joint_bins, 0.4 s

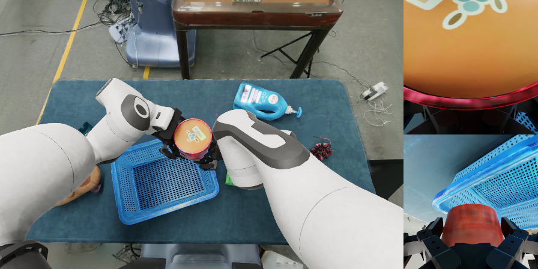R joints -15 8 34 -139 81 148 9, 492 -4 159, 20 68 -70, -96 29 0, 85. L joints -11 17 1 -123 -49 122 86, 504 39 148, -19 -62 -76, -96 29 0, 78. Camera 253 -31 859, 38 3 -92, 5 -100 -2

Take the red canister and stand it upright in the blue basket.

117 112 119 116 119 110 126 255 129 128 130 129 131 126 130 115
